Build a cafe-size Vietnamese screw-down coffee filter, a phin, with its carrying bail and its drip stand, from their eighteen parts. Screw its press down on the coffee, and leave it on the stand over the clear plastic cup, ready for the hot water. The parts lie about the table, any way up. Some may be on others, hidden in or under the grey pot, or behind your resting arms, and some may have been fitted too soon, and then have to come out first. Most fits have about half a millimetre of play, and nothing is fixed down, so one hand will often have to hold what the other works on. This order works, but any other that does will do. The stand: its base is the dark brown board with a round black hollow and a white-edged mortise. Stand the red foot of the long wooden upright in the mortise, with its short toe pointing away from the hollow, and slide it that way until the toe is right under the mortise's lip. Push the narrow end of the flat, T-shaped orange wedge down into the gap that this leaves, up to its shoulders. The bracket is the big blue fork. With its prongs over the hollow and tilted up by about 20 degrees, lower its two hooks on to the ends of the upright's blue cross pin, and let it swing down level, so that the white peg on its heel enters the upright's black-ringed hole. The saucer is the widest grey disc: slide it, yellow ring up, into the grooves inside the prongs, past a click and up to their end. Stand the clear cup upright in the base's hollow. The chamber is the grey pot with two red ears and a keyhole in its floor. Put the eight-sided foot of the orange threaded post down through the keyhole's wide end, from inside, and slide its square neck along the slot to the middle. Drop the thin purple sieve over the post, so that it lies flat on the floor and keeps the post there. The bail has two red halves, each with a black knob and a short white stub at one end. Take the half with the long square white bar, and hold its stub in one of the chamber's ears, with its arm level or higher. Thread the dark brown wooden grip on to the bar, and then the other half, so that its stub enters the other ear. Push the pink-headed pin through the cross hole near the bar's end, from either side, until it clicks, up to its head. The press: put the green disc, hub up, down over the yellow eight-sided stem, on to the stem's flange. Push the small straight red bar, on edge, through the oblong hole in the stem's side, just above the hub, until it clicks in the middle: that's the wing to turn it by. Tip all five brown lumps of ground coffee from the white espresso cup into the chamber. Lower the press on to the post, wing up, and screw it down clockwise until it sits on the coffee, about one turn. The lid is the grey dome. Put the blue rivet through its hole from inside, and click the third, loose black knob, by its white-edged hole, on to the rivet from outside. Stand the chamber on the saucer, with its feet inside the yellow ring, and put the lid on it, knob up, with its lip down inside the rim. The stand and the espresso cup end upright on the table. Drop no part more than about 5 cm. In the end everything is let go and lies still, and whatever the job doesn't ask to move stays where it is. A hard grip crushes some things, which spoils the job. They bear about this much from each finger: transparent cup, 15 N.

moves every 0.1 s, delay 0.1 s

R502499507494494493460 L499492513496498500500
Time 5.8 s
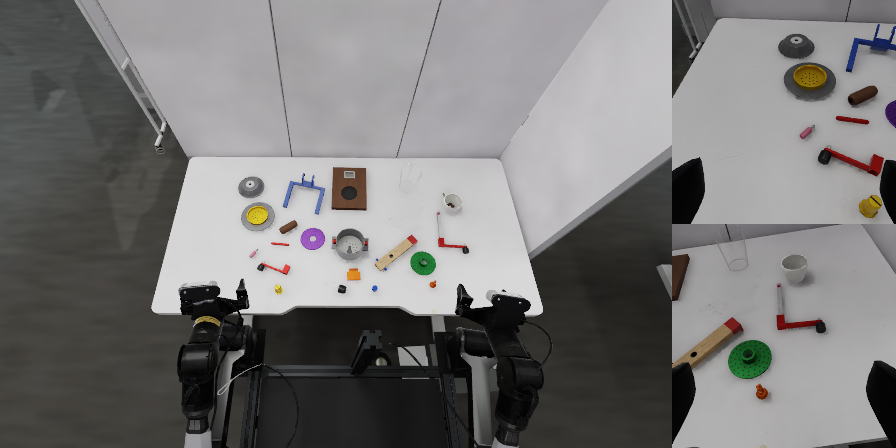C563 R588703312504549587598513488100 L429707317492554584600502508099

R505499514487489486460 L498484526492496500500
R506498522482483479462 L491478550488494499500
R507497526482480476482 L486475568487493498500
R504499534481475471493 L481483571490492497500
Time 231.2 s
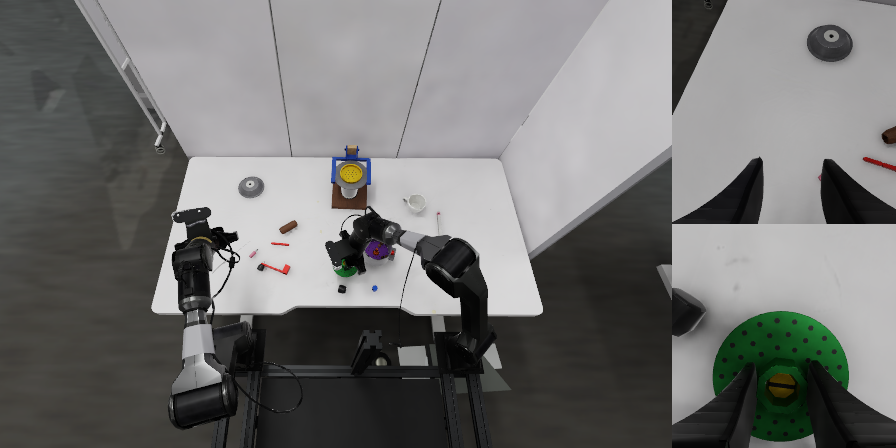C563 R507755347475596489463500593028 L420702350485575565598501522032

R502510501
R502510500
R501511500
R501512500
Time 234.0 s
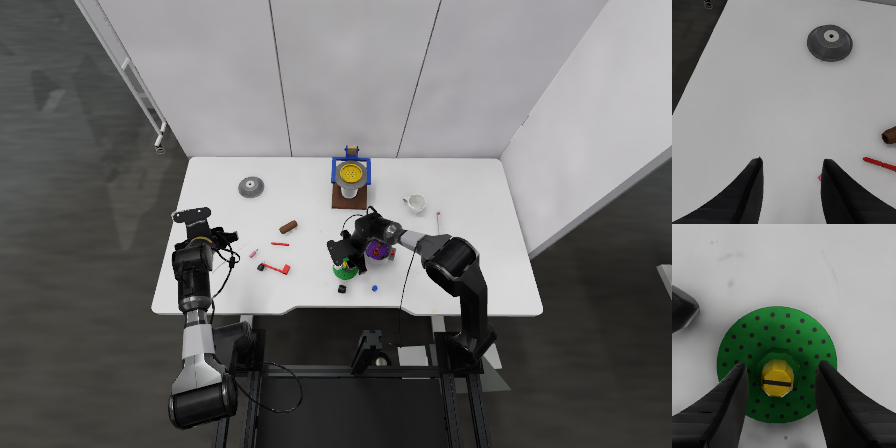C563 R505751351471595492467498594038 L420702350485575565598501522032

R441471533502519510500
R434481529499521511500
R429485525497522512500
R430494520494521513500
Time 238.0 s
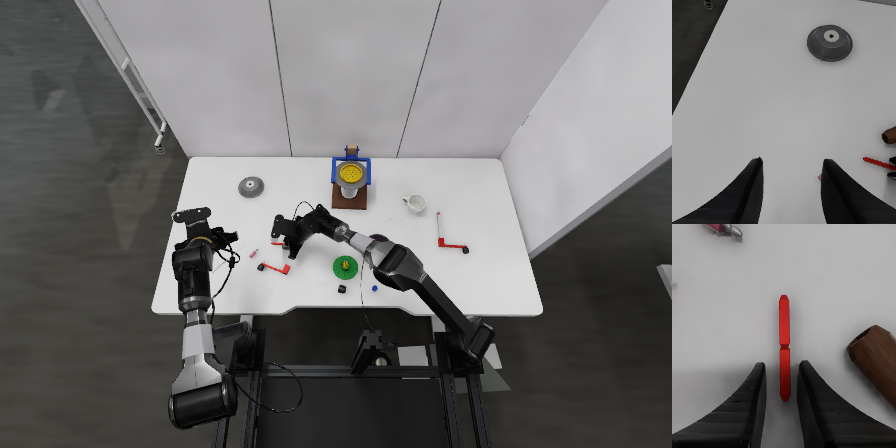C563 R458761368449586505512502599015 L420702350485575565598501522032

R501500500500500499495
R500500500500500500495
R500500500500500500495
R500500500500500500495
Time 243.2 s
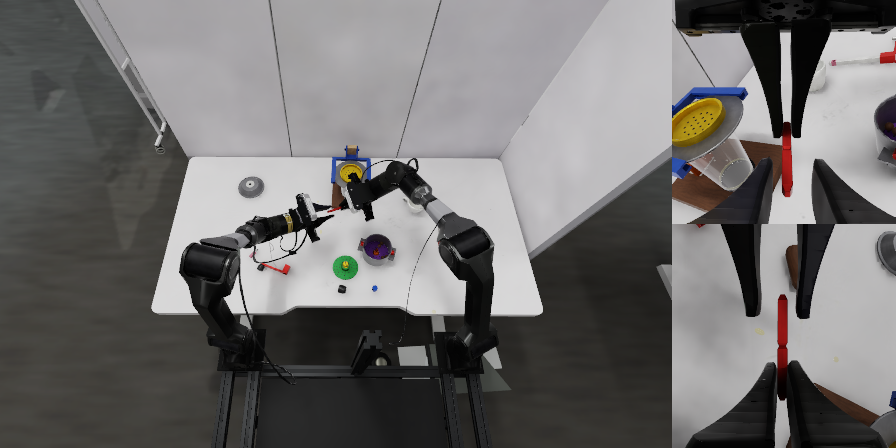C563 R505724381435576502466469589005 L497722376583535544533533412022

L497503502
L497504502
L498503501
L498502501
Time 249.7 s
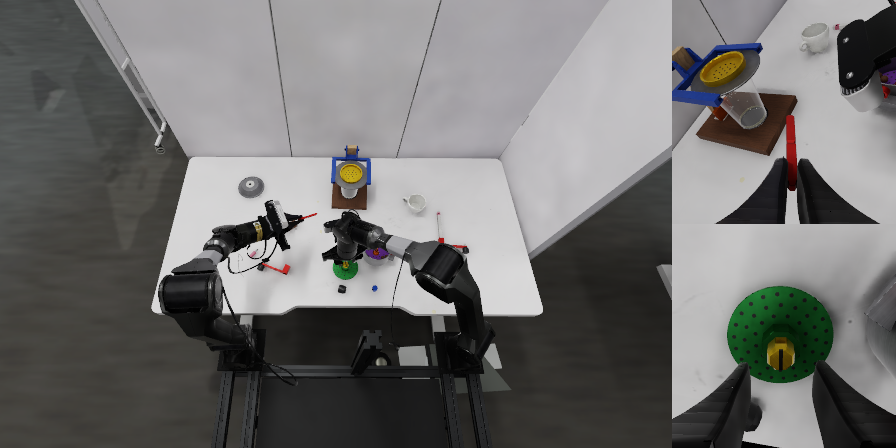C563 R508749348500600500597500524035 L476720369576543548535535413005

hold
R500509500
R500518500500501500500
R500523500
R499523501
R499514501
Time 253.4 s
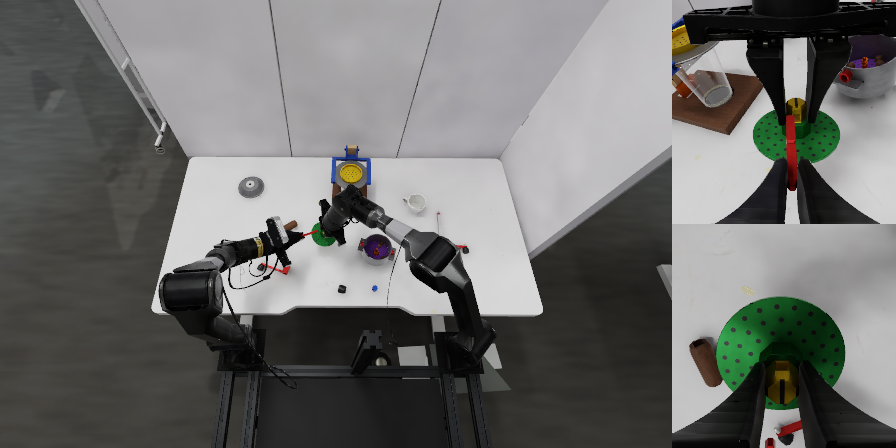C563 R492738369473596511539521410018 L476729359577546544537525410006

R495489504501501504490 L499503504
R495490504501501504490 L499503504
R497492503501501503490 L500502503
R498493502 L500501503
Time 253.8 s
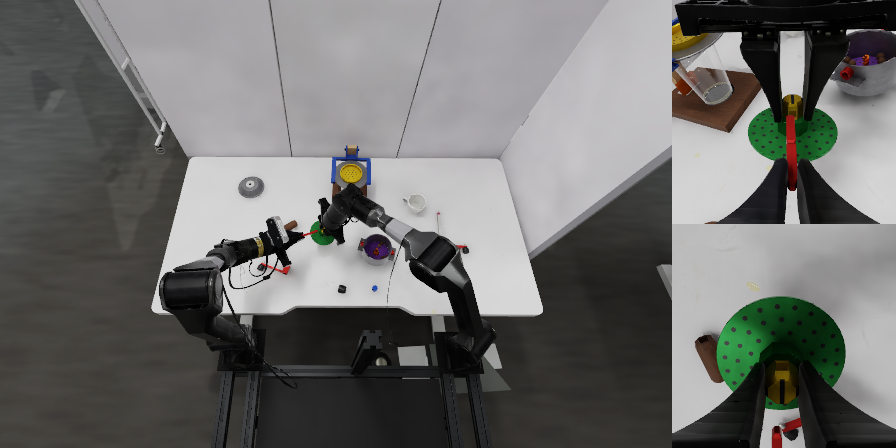C563 R491737369471595511538522410018 L476730360576547545537525411006

R498495502
R499495501
R499496501
R500497500
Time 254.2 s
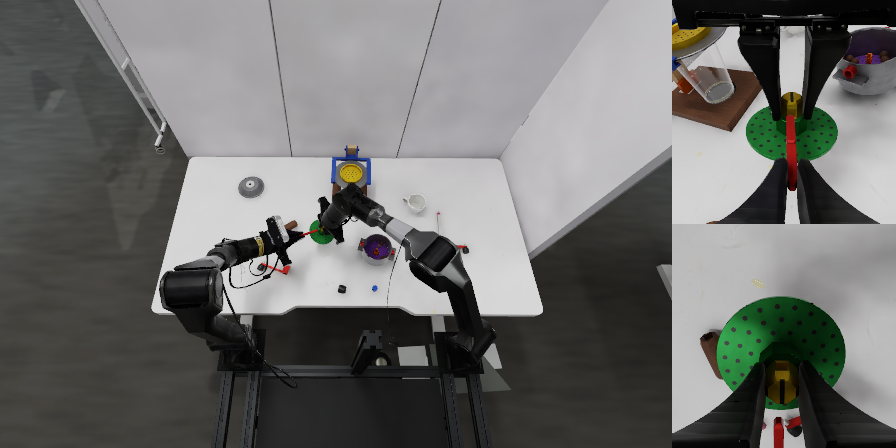C563 R491736370470595511537523410018 L476730360576547545537525411006

R500498500
hold
hold
hold
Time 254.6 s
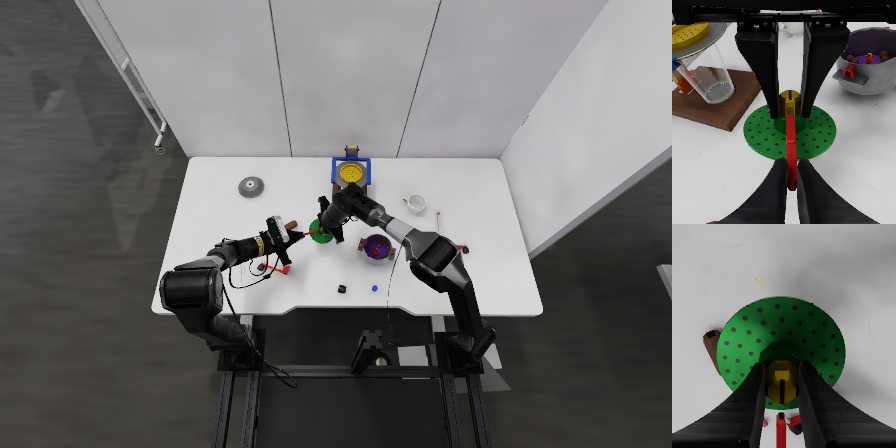C563 R491735370470595512537523410018 L476730360576547545537525411006

hold
L502501501
L504501502499501501500
L503501502
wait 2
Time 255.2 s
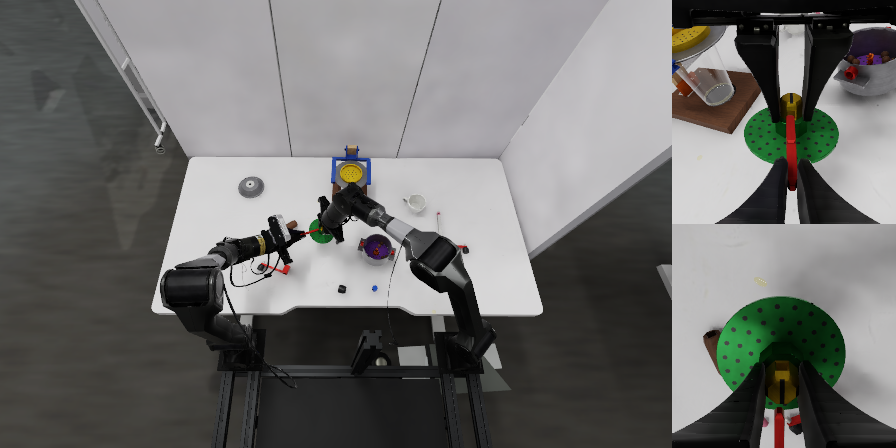C563 R491735370470595512537523410018 L477730361576547545537526411006

L500502498
L500502498
hold
hold
hold
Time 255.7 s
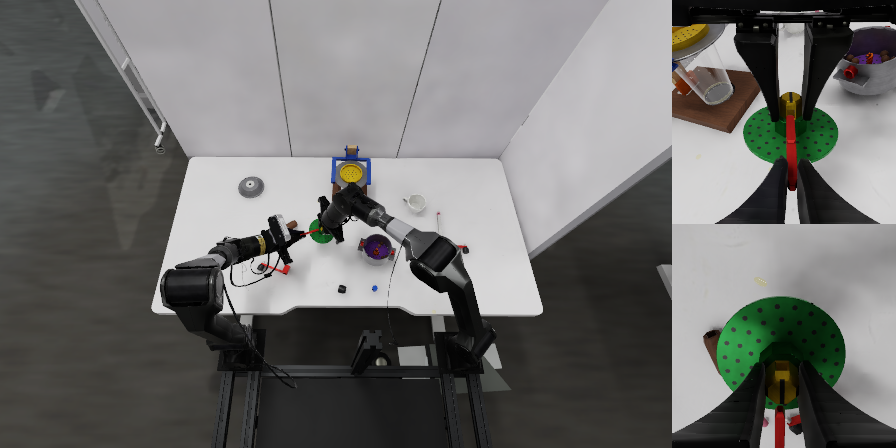C563 R491735370470595512537523410018 L477730361576548544536525410006

hold
hold
L500500500500499501500
L500500500500499502500
hold
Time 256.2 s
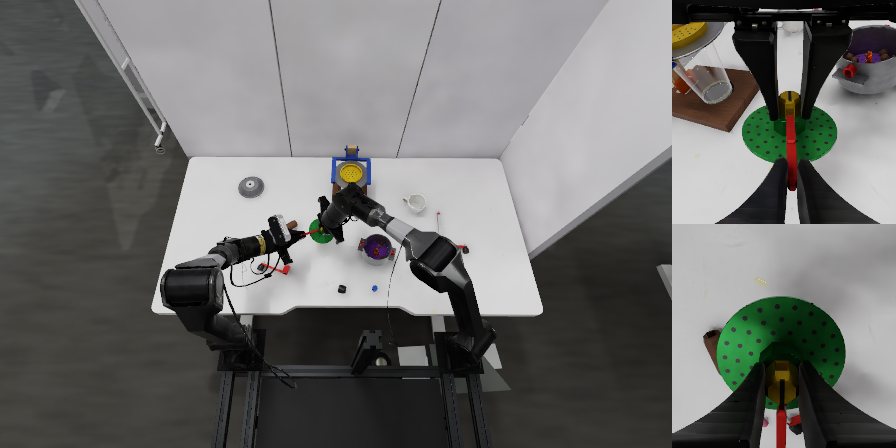C563 R491735370470595512537523410018 L477731361575549544536525410006

hold
L500497499
L501498499
hold
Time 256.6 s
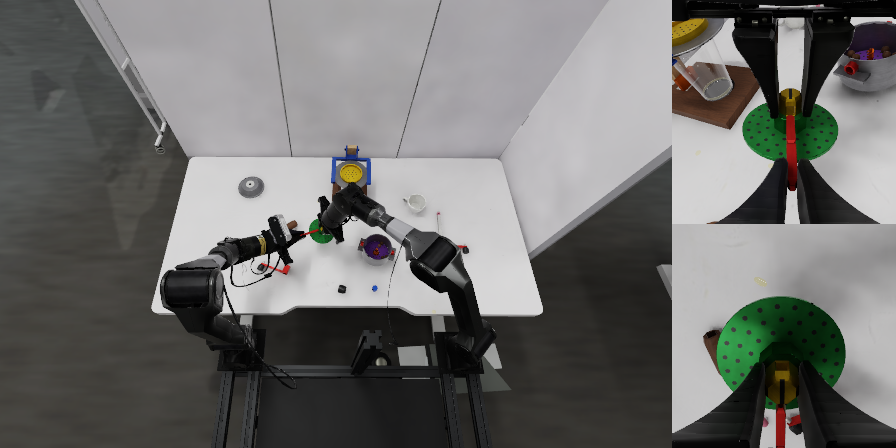C563 R491735370470595512537523410018 L477730361575549544537525410006

hold
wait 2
L501501500
L502501501
L503501502
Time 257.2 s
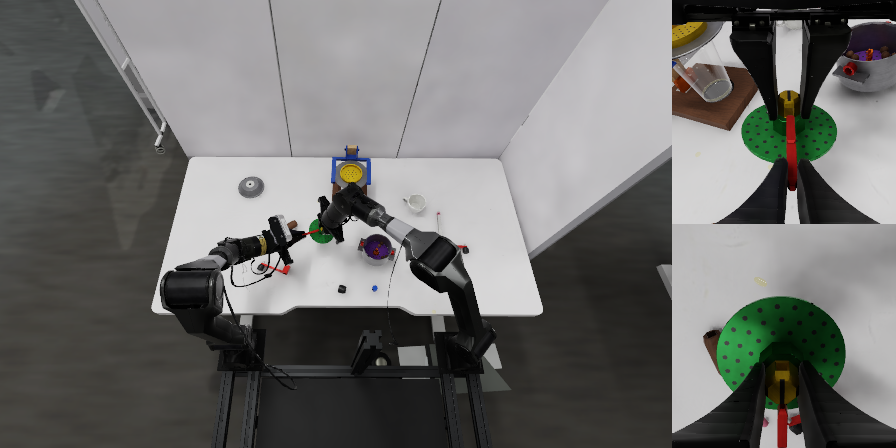C563 R491735370470595512537523410018 L477730361575550544536526410006

L503501503
L502502504
L502504504
L503504505
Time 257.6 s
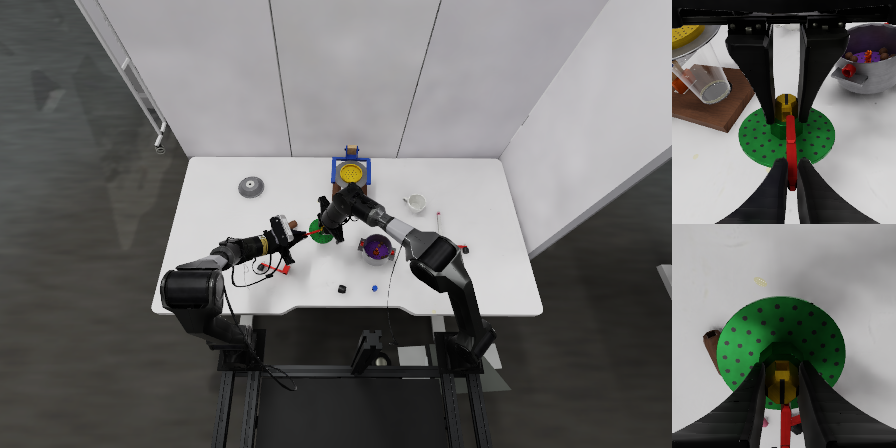C563 R491735370470595512537523410018 L478730361575549544536525410006

L505504506
L507503507
L508502508
L507501507
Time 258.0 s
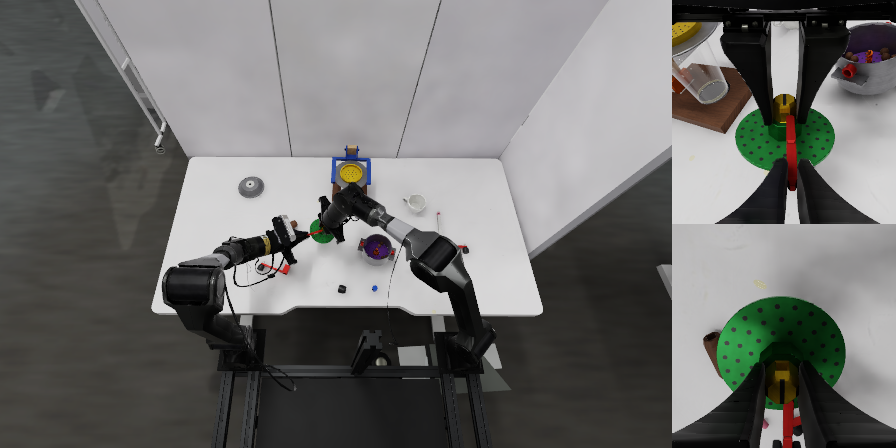C563 R492736370470595512536523410018 L480731362575550544537525410006

R498498499 L507501507
R497498498 L508502507
R496498497 L508502507
R495498496 L500500500
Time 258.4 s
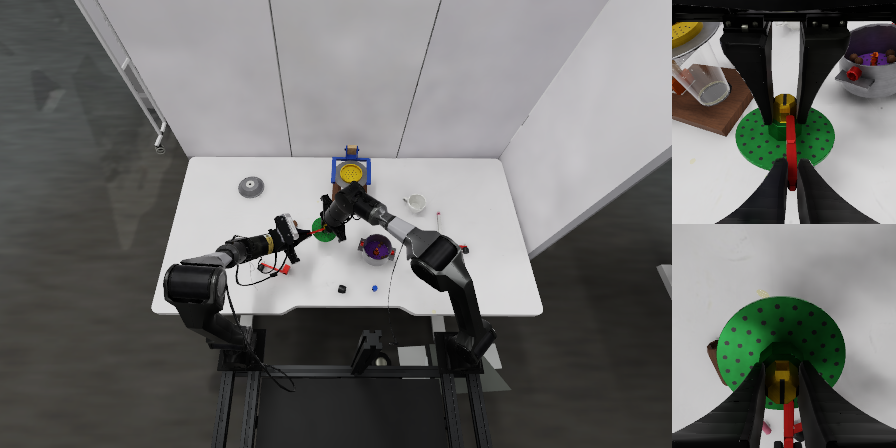C563 R493736372471595513536523410018 L481732363574550545537525411006

R494498495 L500500500500500500500
R494498495
R495498496
R495498496
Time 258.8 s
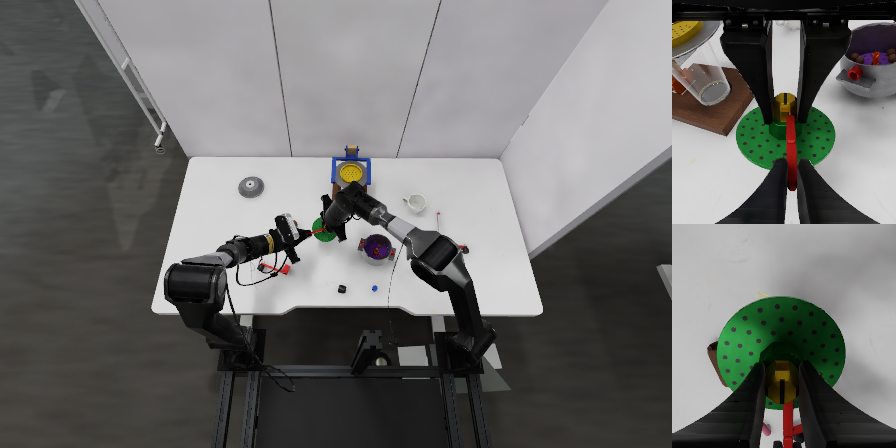C563 R493736372471595513536523410018 L481732363574550545537525411006

R496498496 L498499502501502499500
R496498497 L495498504501503497500
R496499497 L495497503501503497500
R498499499 L496496502501502497500
L496496502
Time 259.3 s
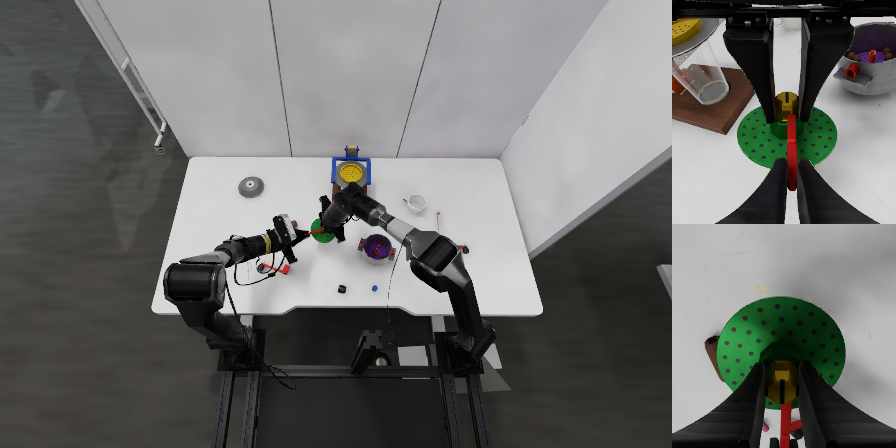C563 R492736370470595512537523410018 L479732362575549544536525410006

L494496501
R505501505 L494495500
R510502508 L493495500
R510503508 L494496500
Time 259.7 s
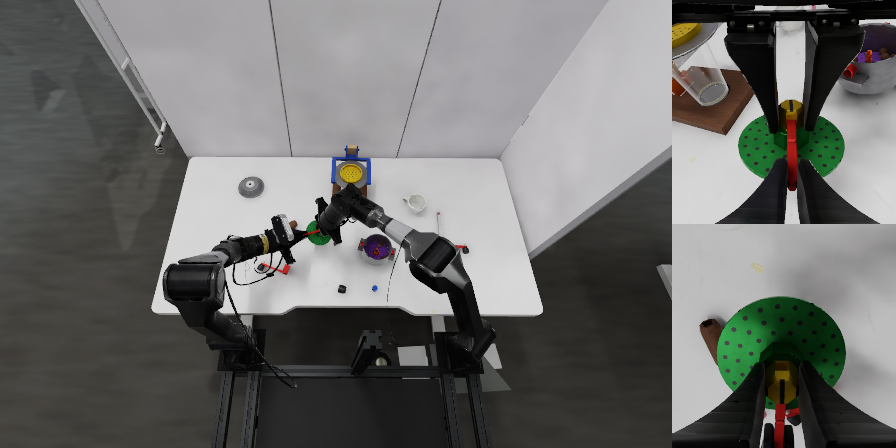C563 R489735368468594511537523410018 L478731362576549543535525410006

R509503507 L496497501
R508503506 L498497501
R506503504 L499497501
R504503502 L499498501
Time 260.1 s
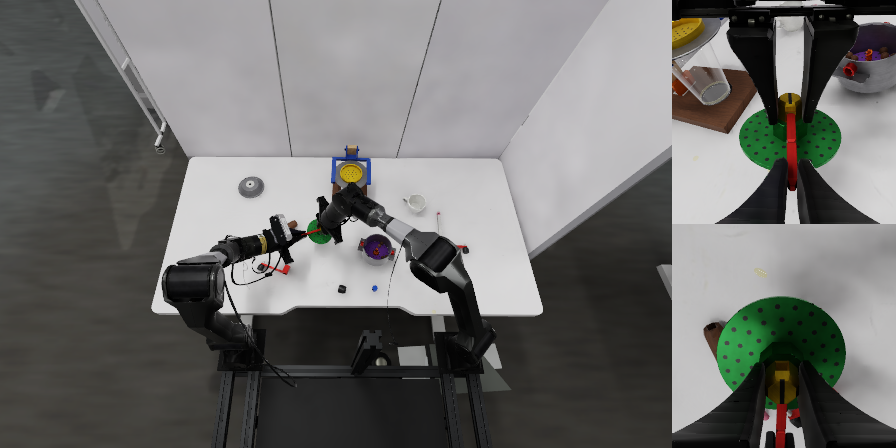C563 R490735370468594512536524410018 L477731362576548543535525410006

R502502500 L499498501
R501502499 L500498501
R501502499 L501498500
R501502499
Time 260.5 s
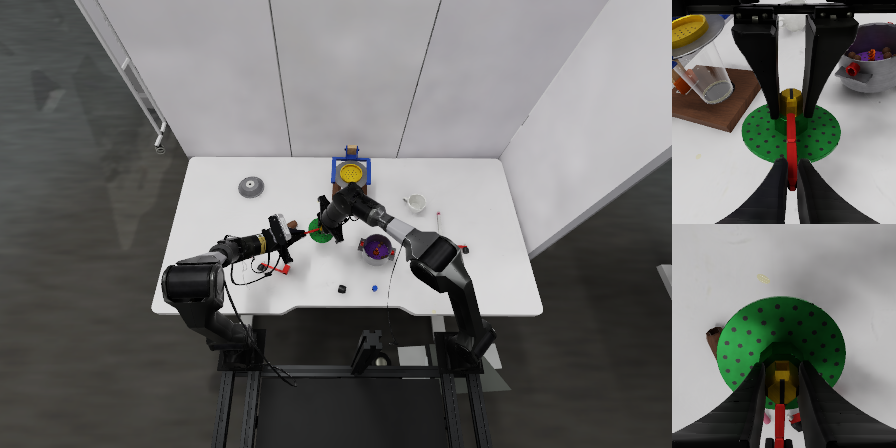C563 R490735370469594512536524410018 L477731362576548544536525410006

R501502499
hold
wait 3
L502500499499499503500
L505500499498497505500
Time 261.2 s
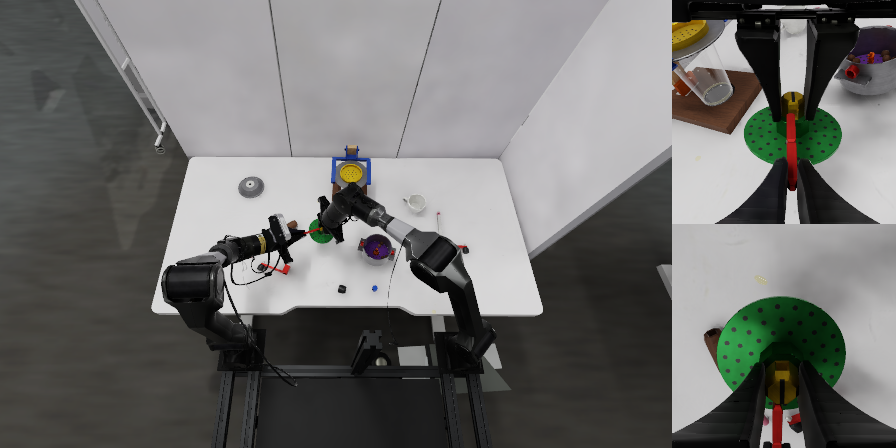C563 R491735370469594512537523410018 L477730362576547544536525410006

L505501499498497506500
L502502500498498505500
L499502501499499503500
L499502502
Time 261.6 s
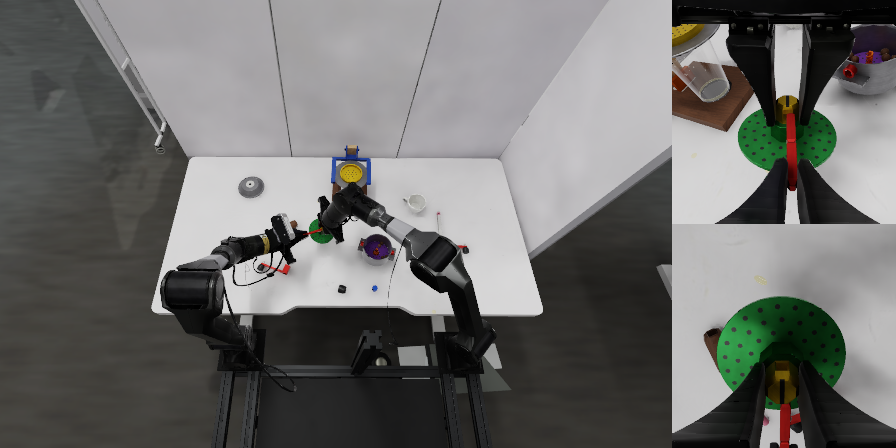C563 R491735370469594512537523410018 L478730361574551544537523410006

L499501502
L499501502
L499501501
hold
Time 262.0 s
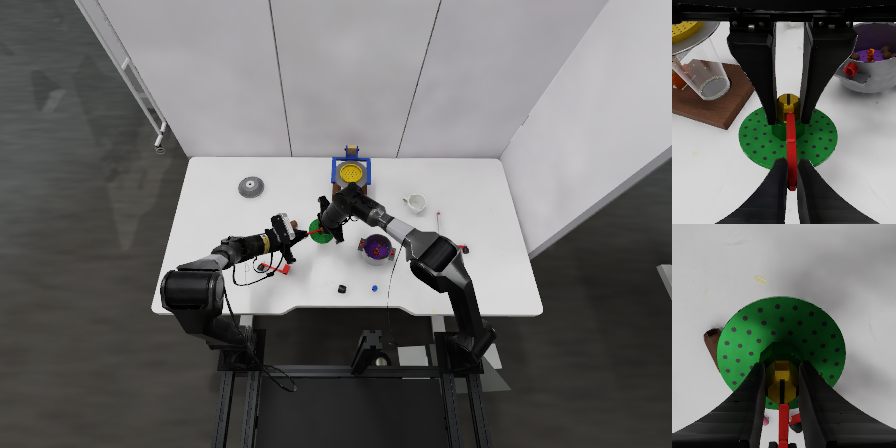C563 R491735370469594512537523410018 L478731361573552544537524410006

hold
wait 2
L502501502
L504502503500499501500
L506502504
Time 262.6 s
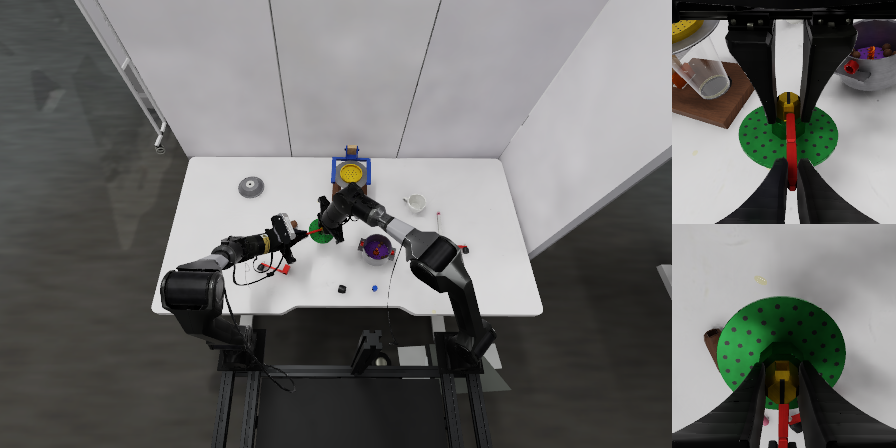C563 R491735370469594512537523410018 L479731362573553544536525410006

L507503505
L505502504
L506502503
L507502504
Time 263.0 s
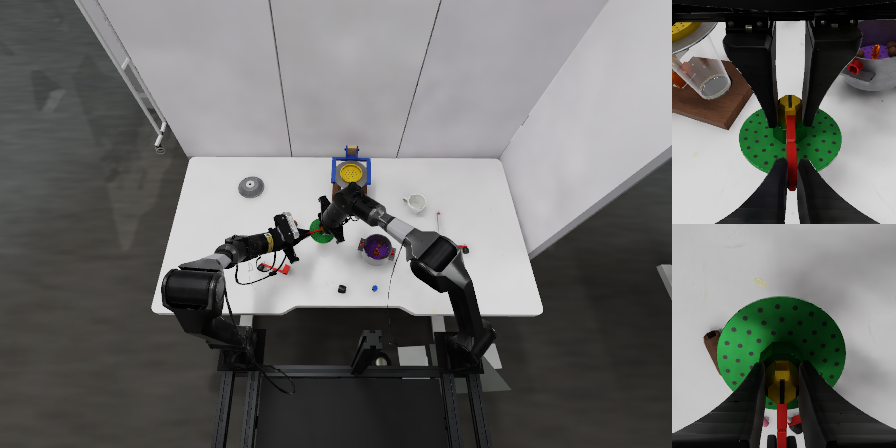C563 R491735370469595512536523410018 L480731363572554545537525411006

L509503504
L507502503
L507502504
L508502504
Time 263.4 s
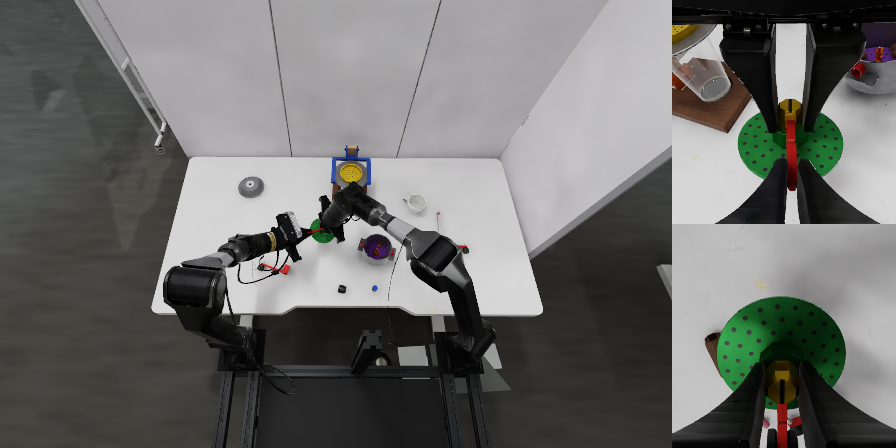C563 R492735371470595512536523410018 L482732364571554545537526411006

R498499499 L510503504
R498499499 L509503503
R498499499 L509503503
R497499498 L510503503
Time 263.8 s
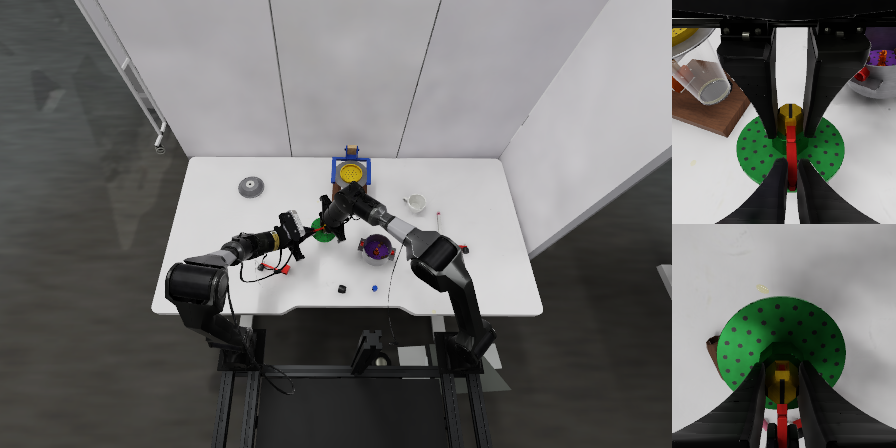C563 R492735371470595513536523410018 L484732365571553545538525411006

R496499497 L510503503
R495499496 L500500500500500500500
R494499495 L500500500
R494499495
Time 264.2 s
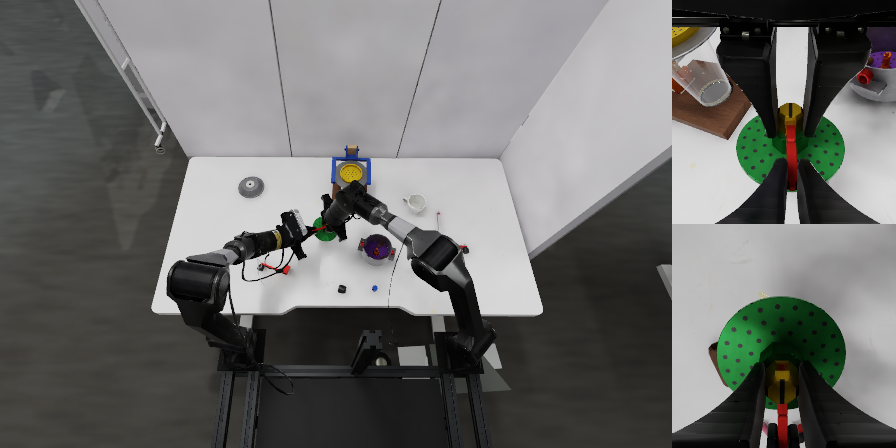C563 R493735372471595513536523410018 L485732365571554546538526411006

R494499496
R495499496
R495499496 L503501502500501499500
R495499497 L505501503500502498500
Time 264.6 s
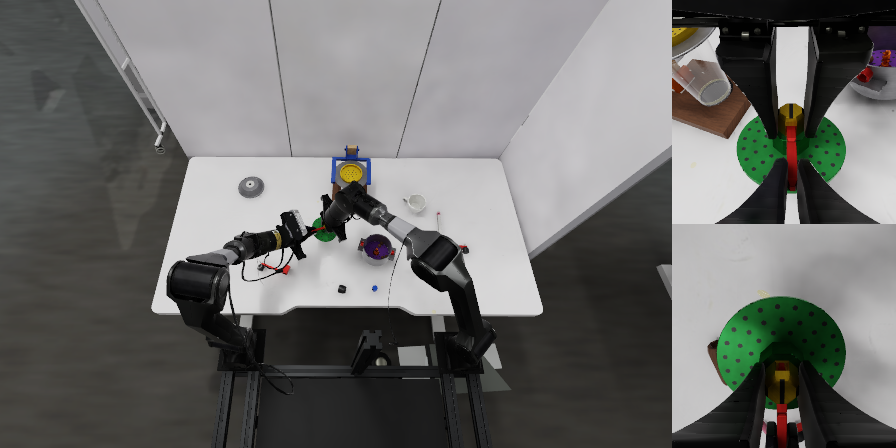C563 R492735371471595513537524410018 L484732365571554546538526411006

R498499498 L508501504500502497500
R504500502 L509500505500502497500
R508501506 L508499505
R508501506 L508499505
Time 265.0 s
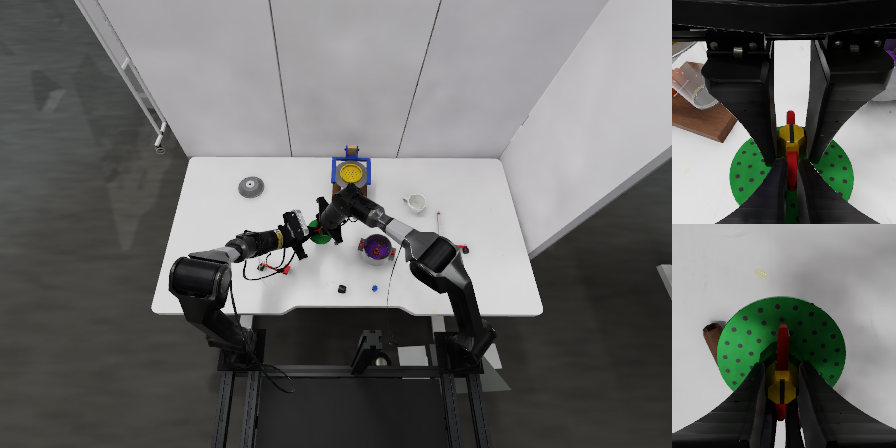C563 R489735369468594512537524410018 L486733366572554544535525410006

R507501505 L509499505
R506501504 L507499505
R504500503 L505498504
R503500503 L503498503
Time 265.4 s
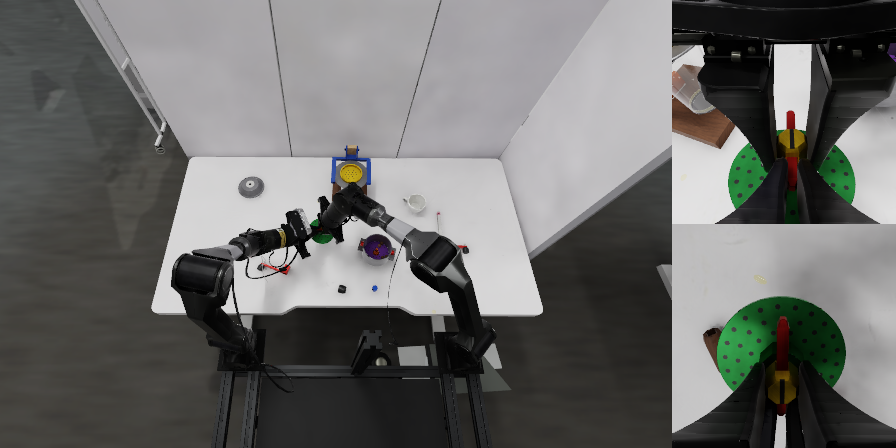C563 R491735370469594512536523410018 L488734367572554543536525410006

R502500502 L502498502
L502498502
L502498502
L502498502
L501499501
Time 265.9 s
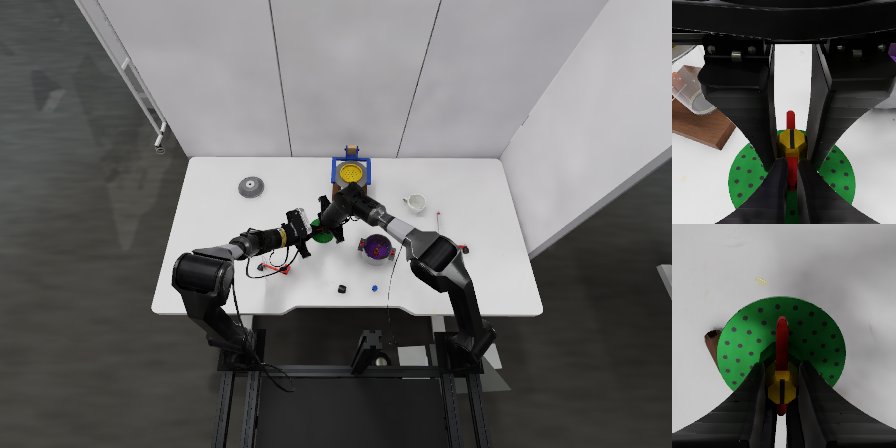C563 R491735370469594512536523410018 L488734367573553544536525410006

hold
hold
hold
hold
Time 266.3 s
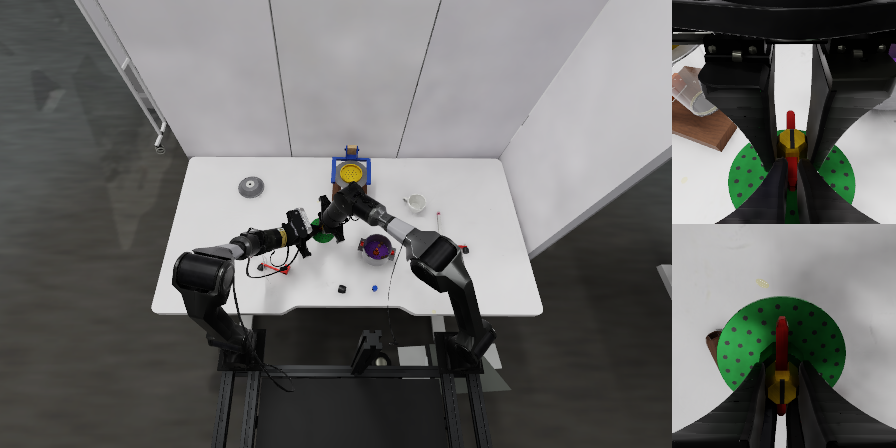C563 R491735370469594512536523410018 L489734367573553544536525410006

L498499498
L495499497
L495499496
L497499496
L497500496
L497500496
